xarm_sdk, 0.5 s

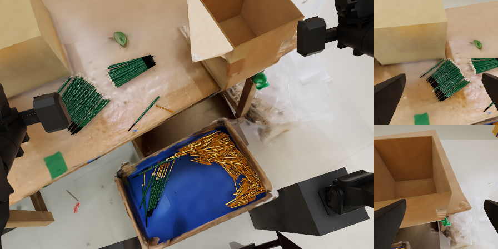R 354 -309 290, 79 0 -61, 0 -100 0, 86. L 354 307 281, 78 0 -63, -1 -100 -1, 86. Camera 64 72 785, 30 -10 -95, -30 -95 0
right.set_servo_cartesian([354.3, -308.8, 289.8, -179.7, -52.4, -0.2])
right.set_gripper_position(850)
left.set_servo_cartesian([353.5, 307.4, 280.6, -178.8, -50.8, -1.7])
left.set_gripper_position(850)

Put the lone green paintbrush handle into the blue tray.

left.set_servo_cartesian([374.1, 283.5, 264.0, -176.3, -44.2, -9.0])
